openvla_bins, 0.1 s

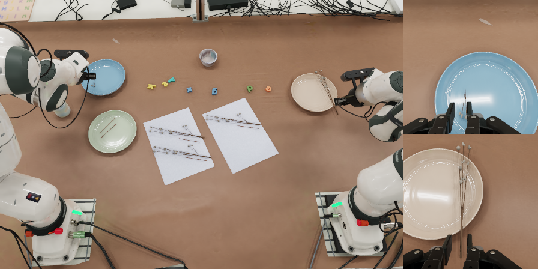R 568 -129 1256, -6 6 100, 98 -16 7, 25. L -494 -249 1328, 3 -15 99, 100 1 -3, 21. Camera 1154, -1 -44 -90

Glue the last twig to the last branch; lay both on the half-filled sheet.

128 128 128 128 128 128 71 128 129 129 127 128 129 60
